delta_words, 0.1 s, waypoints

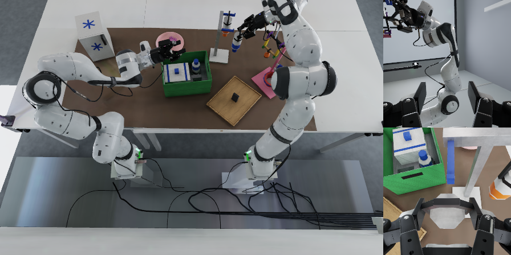R 277 905 918, -72 69 5, 12 5 99, 62. L -42 821 744, 92 -38 9, -37 -93 -4, 61. Camera 1193, 1 93 36, 100 -1 0

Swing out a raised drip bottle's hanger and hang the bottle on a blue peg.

R right 4 up 4 away 4 tipaway 2 close 40 L right 0 tipaway 0
